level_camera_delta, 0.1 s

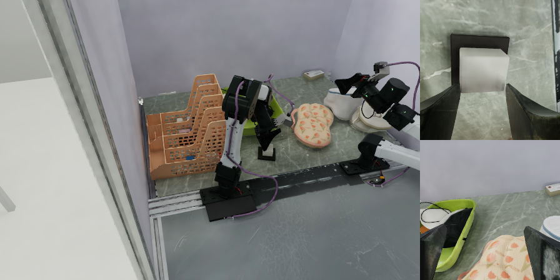R 549 623 1033, -33 -19 92, 90 22 37, 89. L 233 872 921, 41 87 -26, -5 -26 -96, 52. Camera 923, 0 67 74, 100 1 0

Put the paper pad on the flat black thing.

R500500500500500500501 L497504501500498500490
